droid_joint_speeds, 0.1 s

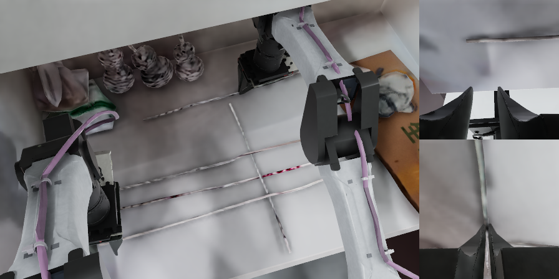R joints -6 155 146 -75 -1 85, 536 -198 13, 12 1 -99, -99 2 -12, 3. L joints -1 102 72 -60 0 9, 281 174 63, 0 0 -100, -19 -98 0, 29. Camera 39 80 750, 47 -18 -86, -36 -93 0

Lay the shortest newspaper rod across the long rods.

[-0.01, -0.16, -0.12, -0.02, -0.01, 0.00, 1.00, 0.00, 0.00, 0.00, 0.00, 0.00, 0.00, 0.67]
